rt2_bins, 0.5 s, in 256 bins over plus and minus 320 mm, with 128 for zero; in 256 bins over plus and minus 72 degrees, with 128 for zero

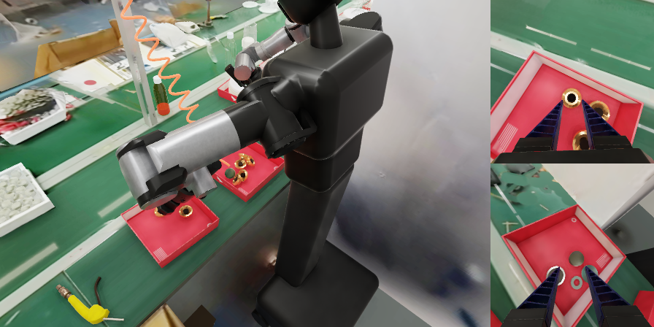R 278 -289 79, -55 -44 -71, -77 60 22, 51. L 305 364 36, 54 22 -81, 39 -92 1, 40. Camera -317 657 942, 44 -51 -73, -74 -67 2

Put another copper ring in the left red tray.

0 128 128 128 128 128 128 129 121 84 141 115 144 151 111
